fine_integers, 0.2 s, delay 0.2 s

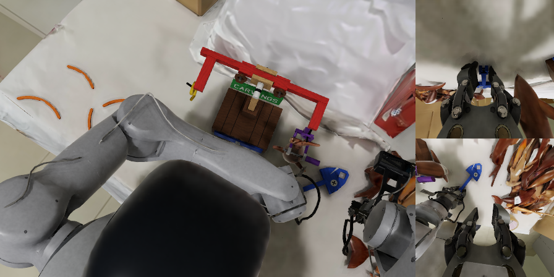R 368 -265 221, 25 4 -97, 15 -99 0, 31. L 353 -131 15, 22 -15 -96, 58 81 1, 20. Camera 122 -30 1221, 19 12 -97, 54 -84 0
36809,-26521,22089,-30883,-2296,-4030,3099,35325,-13129,1499,8803,27426,-1115,2012

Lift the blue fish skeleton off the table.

35410,-25676,22123,-29309,-2916,-3080,3694,35088,-12875,4080,9275,27154,-1245,0
